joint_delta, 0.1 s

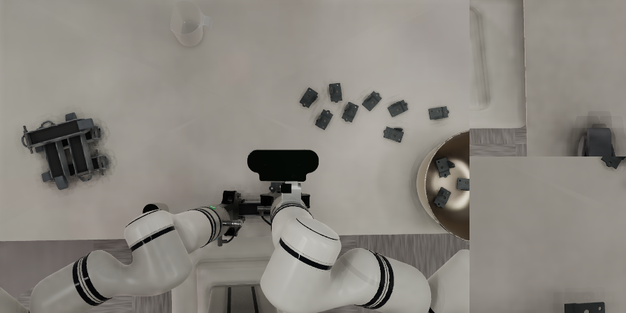R joints 38 127 -127 -95 -161 -109 246, 234 -78 72, 10 -9 -99, -1 -100 9, 15. L joints -27 -115 136 92 141 73 29, 201 10 23, 0 -32 -95, 100 0 0, 30. Camera 295 20 720, 3 0 -100, -2 -100 0

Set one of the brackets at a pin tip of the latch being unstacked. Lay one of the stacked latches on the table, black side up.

R499498478559493565494485 L499499502494502500500470
